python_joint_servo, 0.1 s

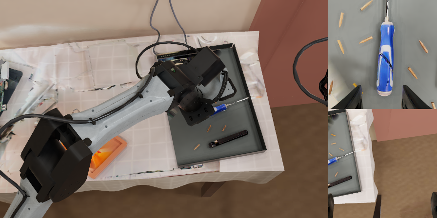R joints -13 77 97 -83 -7 -11, 276 -357 298, 47 1 -88, -1 -100 -1, 98. L joints -50 132 113 -49 6 15, 330 -112 61, 15 -35 -93, -92 -40 0, 41. Camera 4 -4 859, 38 -2 -93, -1 -100 2
right.servo_j([-0.234, 1.344, 1.695, -1.448, -0.118, -0.193])
right.gripper.move(0.098)
left.servo_j([-0.878, 2.304, 1.966, -0.859, 0.104, 0.261])
left.gripper.move(0.041)

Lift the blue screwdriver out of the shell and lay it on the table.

left.servo_j([-0.884, 2.345, 2.002, -0.842, 0.123, 0.285])
left.gripper.move(0.040)
